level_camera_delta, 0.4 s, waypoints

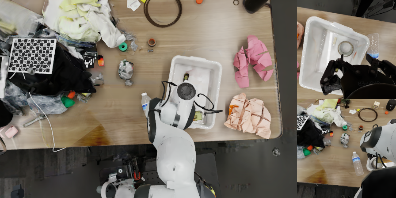R 133 1225 82, 0 100 -9, -98 -2 -20, 87. Camera 1352, 0 100 10, 100 0 0

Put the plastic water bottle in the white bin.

R395502497479490493500
